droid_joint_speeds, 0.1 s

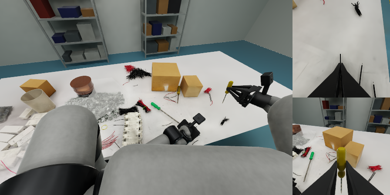R joints -19 111 -55 -117 79 -46 -33, 445 -344 243, 80 58 -17, 59 -81 -1, 17. L joints 9 12 -61 -112 -6 44 0, 350 -217 12, 42 -69 -59, -86 -51 0, 2. Torso joints 613. Base. Camera 61 58 573, 69 1 -73, 2 -100 1

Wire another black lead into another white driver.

[0.00, 0.00, 0.00, 0.00, 0.00, 0.00, 0.00, 1.00, 0.00, 0.16, -0.03, -0.36, 0.11, 0.32, 0.00, 1.00, 0.000, 0.000, 0.000, 0.00]
